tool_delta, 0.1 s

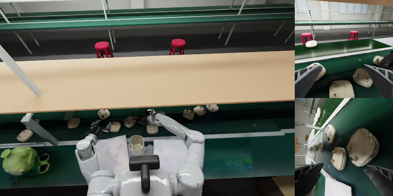R -126 1034 635, -83 50 25, 53 85 5, 78. L -345 903 545, 23 29 93, 97 -2 -23, 79. Camera 1142, -1 75 66, 100 2 0

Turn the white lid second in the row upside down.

R502499498500500500501
